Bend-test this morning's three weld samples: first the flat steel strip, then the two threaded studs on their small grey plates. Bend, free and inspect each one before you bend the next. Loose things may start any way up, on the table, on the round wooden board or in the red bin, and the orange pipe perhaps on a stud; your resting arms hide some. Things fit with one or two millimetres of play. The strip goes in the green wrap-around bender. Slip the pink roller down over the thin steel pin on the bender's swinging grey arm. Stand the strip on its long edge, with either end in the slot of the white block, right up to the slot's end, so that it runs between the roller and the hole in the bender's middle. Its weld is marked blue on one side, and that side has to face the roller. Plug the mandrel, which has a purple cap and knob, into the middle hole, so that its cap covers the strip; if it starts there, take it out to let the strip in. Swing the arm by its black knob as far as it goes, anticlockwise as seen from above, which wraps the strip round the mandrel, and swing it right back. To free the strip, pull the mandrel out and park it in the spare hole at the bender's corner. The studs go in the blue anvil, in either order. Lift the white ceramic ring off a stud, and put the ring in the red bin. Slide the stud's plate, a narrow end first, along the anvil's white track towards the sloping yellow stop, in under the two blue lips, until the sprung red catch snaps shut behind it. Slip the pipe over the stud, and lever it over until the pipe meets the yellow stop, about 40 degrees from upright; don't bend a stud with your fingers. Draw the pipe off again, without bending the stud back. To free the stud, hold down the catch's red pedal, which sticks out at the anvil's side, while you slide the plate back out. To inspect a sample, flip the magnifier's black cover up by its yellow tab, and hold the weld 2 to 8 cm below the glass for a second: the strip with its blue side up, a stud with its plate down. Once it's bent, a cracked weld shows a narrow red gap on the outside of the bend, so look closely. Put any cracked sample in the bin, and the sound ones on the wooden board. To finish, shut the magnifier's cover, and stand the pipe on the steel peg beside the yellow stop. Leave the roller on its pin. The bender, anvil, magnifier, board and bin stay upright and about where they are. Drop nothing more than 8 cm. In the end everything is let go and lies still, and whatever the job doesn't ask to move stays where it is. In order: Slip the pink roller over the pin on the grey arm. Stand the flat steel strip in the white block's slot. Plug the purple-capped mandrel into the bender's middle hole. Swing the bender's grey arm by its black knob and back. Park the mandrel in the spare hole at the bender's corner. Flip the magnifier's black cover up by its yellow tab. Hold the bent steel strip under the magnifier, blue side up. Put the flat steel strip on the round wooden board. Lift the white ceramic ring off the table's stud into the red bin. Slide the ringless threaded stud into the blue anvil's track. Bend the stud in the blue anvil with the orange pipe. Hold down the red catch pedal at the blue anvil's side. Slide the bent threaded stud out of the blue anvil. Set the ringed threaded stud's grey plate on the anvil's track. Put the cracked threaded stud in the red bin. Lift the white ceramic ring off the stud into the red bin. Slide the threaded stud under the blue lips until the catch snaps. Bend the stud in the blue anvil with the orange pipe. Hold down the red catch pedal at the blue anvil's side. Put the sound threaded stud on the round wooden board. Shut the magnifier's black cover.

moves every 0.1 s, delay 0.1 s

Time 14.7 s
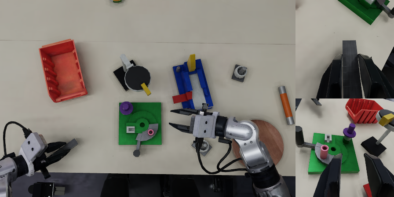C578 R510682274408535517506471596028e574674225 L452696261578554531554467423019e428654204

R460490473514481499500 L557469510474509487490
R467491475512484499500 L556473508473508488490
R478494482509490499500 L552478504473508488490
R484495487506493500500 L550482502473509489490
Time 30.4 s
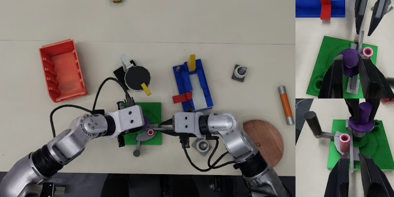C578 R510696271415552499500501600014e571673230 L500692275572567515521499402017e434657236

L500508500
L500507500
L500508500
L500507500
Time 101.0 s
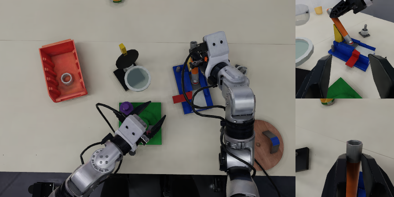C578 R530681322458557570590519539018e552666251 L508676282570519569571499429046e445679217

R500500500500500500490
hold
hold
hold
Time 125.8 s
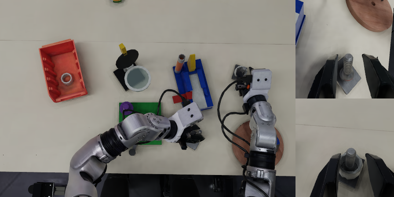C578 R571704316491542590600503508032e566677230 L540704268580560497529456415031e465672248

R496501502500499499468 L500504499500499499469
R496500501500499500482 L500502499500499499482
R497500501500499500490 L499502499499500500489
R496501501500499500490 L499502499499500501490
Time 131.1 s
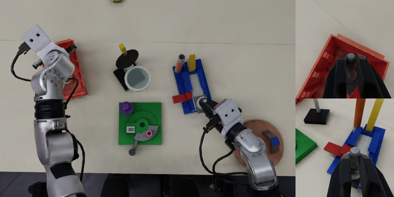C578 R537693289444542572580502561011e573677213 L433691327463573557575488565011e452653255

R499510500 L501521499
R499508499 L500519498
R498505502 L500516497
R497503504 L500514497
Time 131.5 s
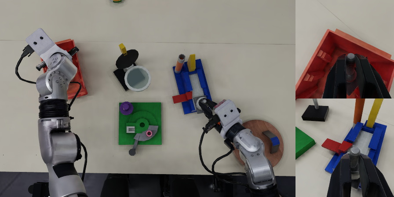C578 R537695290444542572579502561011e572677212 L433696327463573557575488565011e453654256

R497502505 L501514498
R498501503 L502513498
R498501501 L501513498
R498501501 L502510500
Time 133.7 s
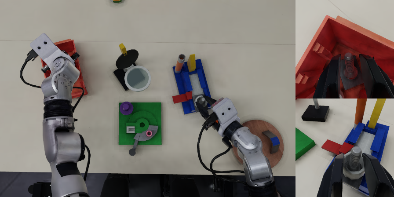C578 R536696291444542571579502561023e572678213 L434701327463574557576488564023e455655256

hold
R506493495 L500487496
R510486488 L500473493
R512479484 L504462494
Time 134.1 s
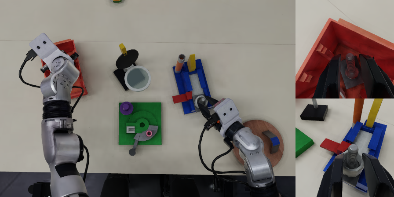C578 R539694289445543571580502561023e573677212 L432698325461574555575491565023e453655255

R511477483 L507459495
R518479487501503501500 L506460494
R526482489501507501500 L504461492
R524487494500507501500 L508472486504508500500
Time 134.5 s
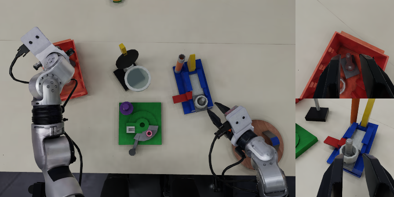C578 R545688284447542574582502558023e576674207 L434684323462574555575490565023e448656251

R517490497500505501500 L513483480507516501500
R508495499 L521490472511523503500
R504499498 L528488470513526504500
R501500499 L537486468515528505500e489530458
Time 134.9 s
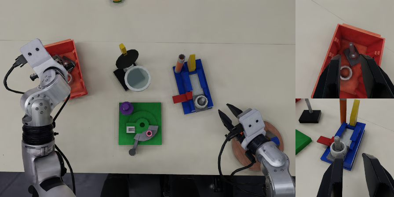C578 R549685283450542576584502554023e576673204 L438683312472568568588490546023e442663241

L543486467516528506500e495527459
L550487465516526506500
L552490463516525507500
L560493465514525505500
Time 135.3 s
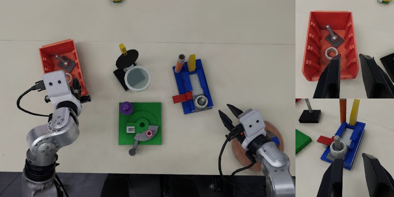C578 R549685283450542576584502554023e576673204 L456681299496555583599491511023e440672227

L560496466512523505500
L563499469509523504532
L565503470506524503532
L566506473504525501519
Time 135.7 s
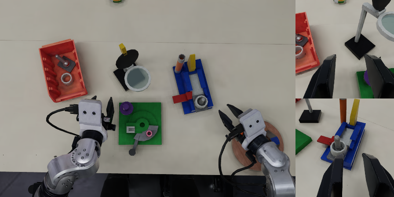C578 R549685283450542576584503554023e576673204 L479680288519544588598495481052e443677220

L567509474502525500500
L568512479500526499500
L569512483500527498500
L569517492499526499500
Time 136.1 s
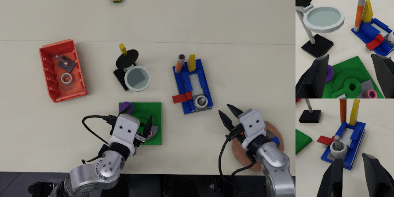C578 R549685283450542576584503554023e576673204 L503681280548541578586495450054e450680224

L568521499498524500500
L561524510497519502500
L554528516496514504500
L540526518497508505500
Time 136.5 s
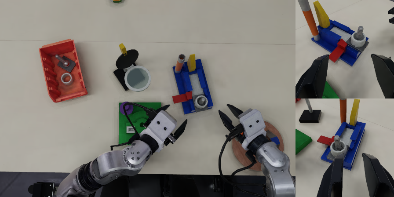C578 R549685283450542576584503554023e576673204 L526687282566542563570496429054e458680234

L531524518497504506500
L519517513498502505500
L513511509498500503500
L505506504
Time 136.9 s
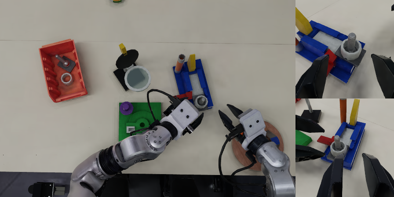C578 R549685283450542576584503554023e576673204 L534694287565548559567500426054e465678240

L504502501
L502500500
L502499501
L502498500
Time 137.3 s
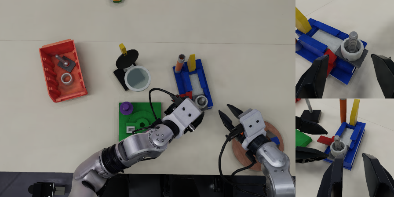C578 R549685283450542576584503554023e576673204 L535695288565549559568500426054e466678241

L502498500
L502498500
hold
hold
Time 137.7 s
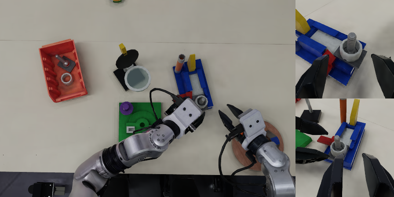C578 R549685283450542576584503554023e576673204 L535694288565548559567499426054e466678241

hold
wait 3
L506506504500501499500
L512512508
L514515510
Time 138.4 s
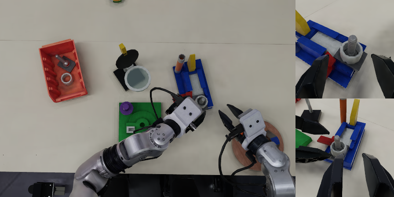C578 R549685283450542576584503554023e576673204 L537696289566547559568498426054e467678241

L513514510
L507510508
L505507505
L503502502501501500467
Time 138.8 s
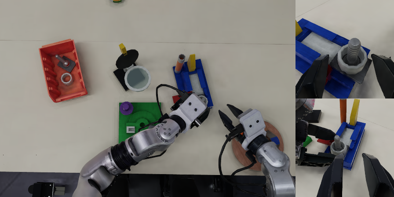C578 R549685283450542576584503554023e576673204 L540700292565548559568498426054e470678242

L503500500501501500467
L502499500501501500480
L501499500501500501489
L501499500501501501489
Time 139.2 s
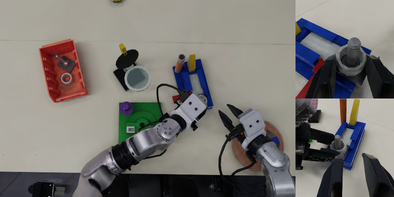C578 R549685283450542576584503554023e576673204 L540700292566547559568498426034e470678242

L501499499500501501489
L501489499
L500479500
L501470500
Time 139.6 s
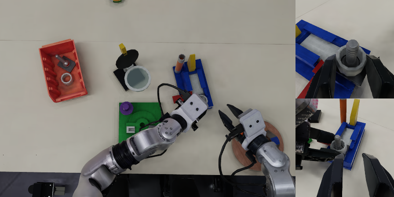C578 R549685283450542576584503554023e576673204 L540697292565548559567499426034e471677243

L500469499
L501469498
L500469498
L496476499498505500490
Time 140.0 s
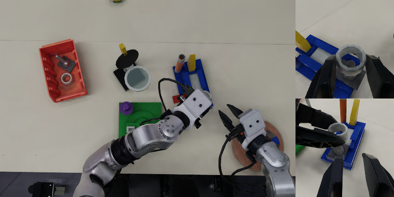C578 R549685283450542576584503554023e576673204 L541686292565547559567499426034e471674247

L490483499497511501490
L478481499494519504490
L468475498492524507490
L456469495489522510490
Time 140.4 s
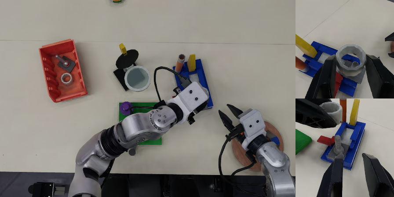C578 R549685283450542576584503554023e576673204 L534678293572553544552500414034e465665253

L447468493486518512490
L438472494486507512490
L435475495487498512490
L433482495489491511490
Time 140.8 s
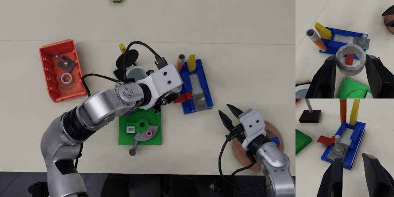C578 R549685283450542576584503554023e576673204 L513669292566570527541497409034e452647256

L430483499492487510490
R486509501501498500509 L428490502493484509490e466468475
R472518503501495500509 L429493505495483508490e469469471
R472518506501495500505 L430501507495482507490
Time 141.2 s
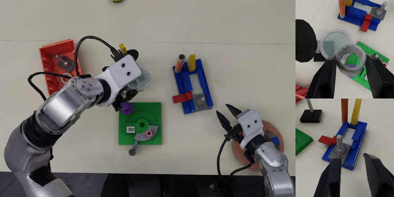C578 R545688283448541575583503556031e575674205 L486665294549581533557498418034e441637250

R480515507500496499500 L430506509495482507490
R490509504 L428512515496480507490
R495504502 L428517518497479507490
R497501501 L435531519495475507490
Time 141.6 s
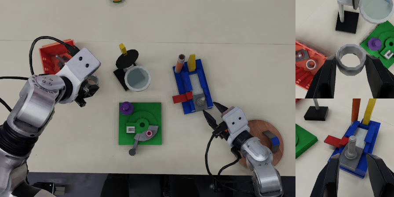C578 R541692285446542573581502559032e574676207 L463669298535587536573499432034e436633244

R498499501 L439542519493472507490
R498500501 L455549517490470506490
R498499501 L466552514488470505490
L476548508489474503490
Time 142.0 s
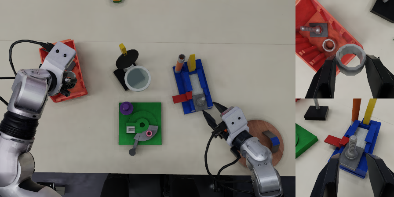C578 R541692285446542573581502559032e574676207 L450687304518593532590498456034e439638248

L478542504491477503490
L483532501495486502490
L488525501499492501490
L489518501501496501490
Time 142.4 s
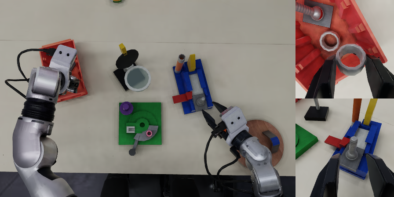C578 R540692285446542573581502559032e574676207 L446701304510596526596497473034e445644253

L494514501501497500490
L495507502
L494505501
L494501501
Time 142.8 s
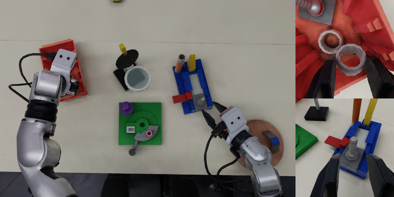C578 R540692285446542573581502559032e574676207 L446705305510596527596497473034e446647253

L494500501
L494499500
L494499500
L495499500
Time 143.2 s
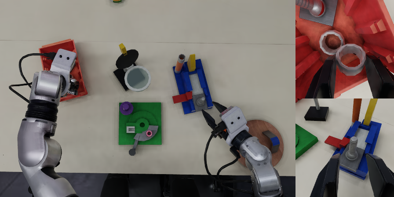C578 R540692285446542573581502559032e574676207 L446706305510596527596498474034e446647253

L495499500
L496499500
L497499500
L498499500
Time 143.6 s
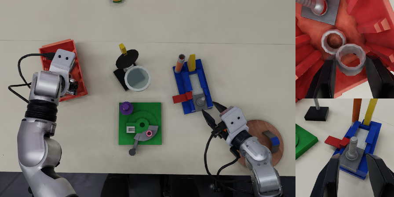C578 R540692285446542573581502559032e574676207 L445705305509596527597498475034e446647253

hold
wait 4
R499502502 L500500499500500500514
R497503504 L500500500500500500509
R497505506 L501500500500500500506
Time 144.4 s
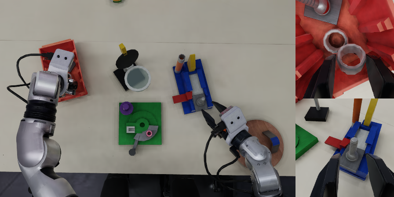C578 R540692286446541573581502559032e573677208 L444705305509596527597498475043e445647253

R497506506500501500500
R497506506
R497506505
R497505505500501500500
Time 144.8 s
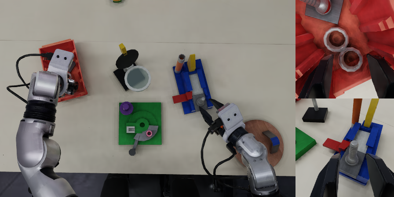C578 R539693288446541573581502558032e572677210 L444705305508596527597498475043e445647253

R497506505
R497506505 L501499500
R497506505
R496506505
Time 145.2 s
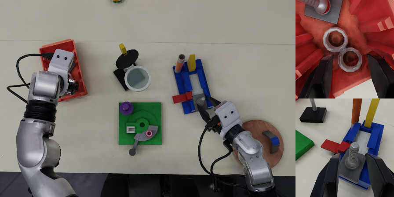C578 R537695290447541574582502558032e571678211 L444705305509596527597498475043e445647253

R497506505 L500498500
R497505504 L499495500
R498504503 L499493499
R498503502 L498492499
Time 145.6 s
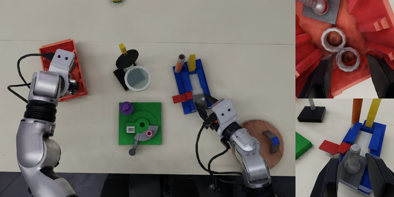C578 R536696291447541574582502558032e570679212 L444705304509596527597498475043e445647253

R499502501500500499468 L499491499
R500501501500500499468 L499490499
R500500500500500500482 L499490499
R499500503500499500490 L500490500
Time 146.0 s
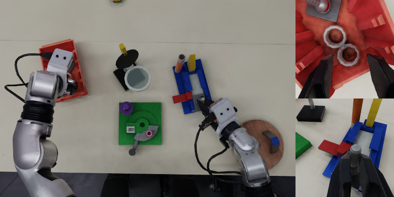C578 R536697292447541574582502558011e570679213 L444702304509596527597498475043e444645252

R499500506500497500490 L500490500
R498501506499497500490 L499491500
R498501506 L498491499
R498501507 L498490499
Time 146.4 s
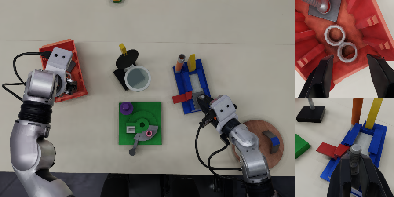C578 R536697294445542573580502559011e570679215 L444700303509596527597498475043e443644252

R498500506 L499491499
R498500506 L500491499
R498500507 L499490499
R498500507 L499490500
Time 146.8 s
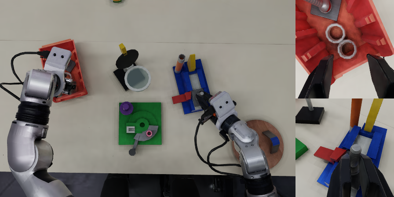C578 R535697296445542572580502560011e570679218 L444697303509596527597498475043e442643251

R498501507 L499491500
R498501507 L499491499
R498501507 L498491499e497489498
R498500507 L499491499e497488498
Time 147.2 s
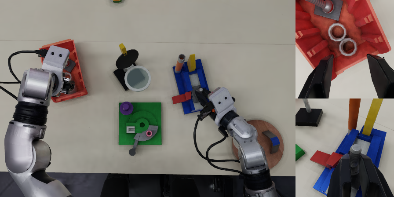C578 R535697298445542572580502560011e569678220 L444694303509596527597498475043e442641251

R498501507 L499492498
R498501506 L499496496
R498501506 L498493497
R498501507 L499492498
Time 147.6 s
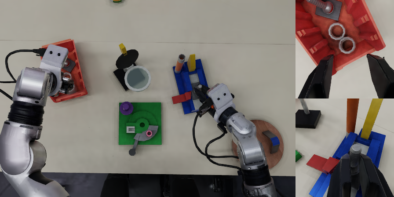C578 R534697301445542572580502560011e569678223 L444691302509596527597498475043e441638251

R498501507 L498492499
R498501507 L499492498
R498501507 L498491498
R498501507 L498492498
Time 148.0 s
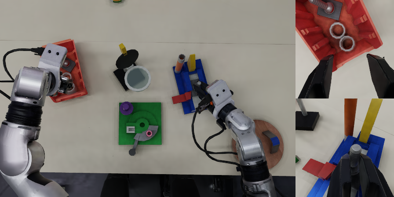C578 R534697303445542572580502560011e568678225 L444689302508596527597499475043e441637250

R498501507 L499492499
R498501507 L499492498e499489498
R498501506 L498492498e499488498
R498501507 L499497498
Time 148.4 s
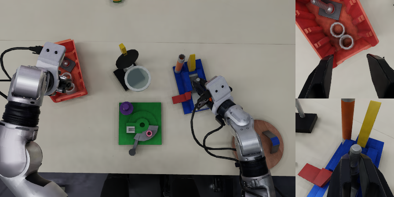C578 R533697306445542572580502560011e567678227 L444685301509596528597498475043e441635250

R497501507 L499502498
R498501507 L498500500
R499501504 L498499500
R500500500 L500500500
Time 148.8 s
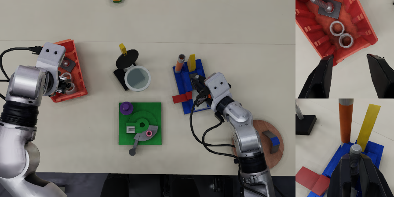C578 R533697307444542572579502561011e567677229 L444686301509596527597498475043e440633250

R500500500500500500490 L500500500
hold
hold
hold
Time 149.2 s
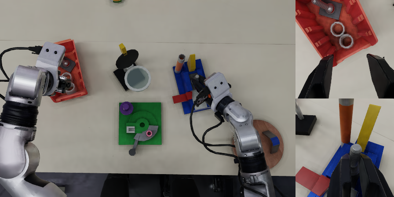C578 R533697307444541572579502561011e567677229 L444685301509596528597499475043e440633249

R500500500500500500514 L508500485495507491500
R500500500500500500512 L516499471492514483500
R505493494500500500509 L520500465491519480500
R509485488 L526502466492521478500
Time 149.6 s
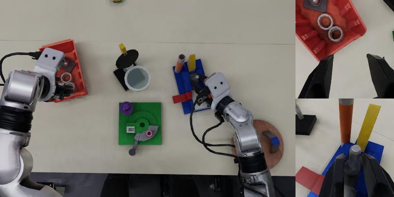C578 R533697307444542572579502561021e568677228 L448685293528594519592480465043e437632246

R512478484 L529506470494521476500
R512475484 L529508472495520475500
R505480491502501501500 L533509477499519474500
R497486498503503500500 L535509480502517473500
